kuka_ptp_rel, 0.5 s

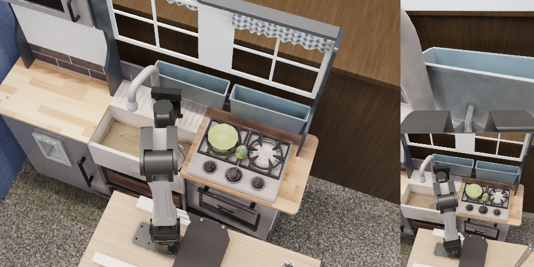R joints 23 104 37 56 8 1, 437 158 63, 95 25 -19, 26 -97 0, 9. Camera -400 -255 1456, 46 18 -87, 35 -94 0

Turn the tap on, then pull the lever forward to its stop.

PTP_REL {A1 0.48, A2 -1.13, A3 -1.26, A4 0.11, A5 0.46, A6 0.10}
GRIP(0.0)
